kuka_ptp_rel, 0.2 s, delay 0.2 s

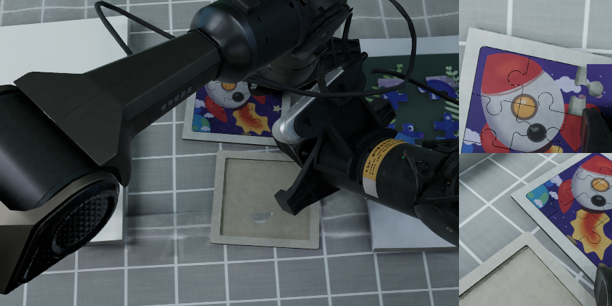R joints 36 112 -36 -18 -31 10, 320 -28 23, 54 56 -63, 72 -70 -1, 0. L joints -45 130 -108 14 59 -57, 392 -21 23, 27 3 -96, 13 -99 1, 20. Camera -25 19 711, 43 2 -90, 1 -100 -2

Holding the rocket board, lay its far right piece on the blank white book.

R: PTP_REL {A1 0.03, A2 -0.02, A3 0.03, A4 0.16, A5 -0.07, A6 -0.20}
L: PTP_REL {A1 0.00, A2 -0.08, A3 0.12, A4 0.01, A5 -0.08, A6 -0.02}
L: GRIP(17.7)
